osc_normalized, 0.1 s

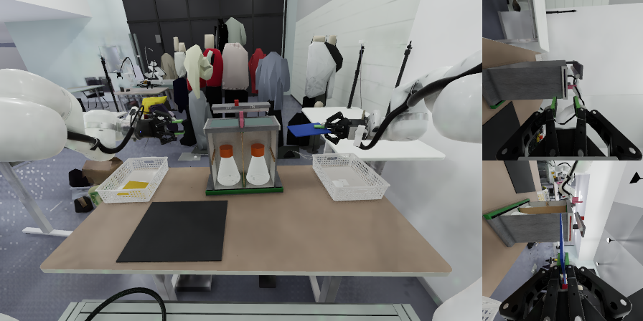R 679 -313 267, 18 98 -3, -2 4 100, 5. L 675 235 290, 5 -100 0, 0 0 100, 36. Camera -102 -43 547, 88 4 -47, 3 -100 -4

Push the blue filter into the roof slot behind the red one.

[0.027, 0.077, 0.010, 0.008, 0.009, -0.042, 1.00, 0.000, 0.000, 0.000, 0.000, 0.000, 0.000, 0.11]
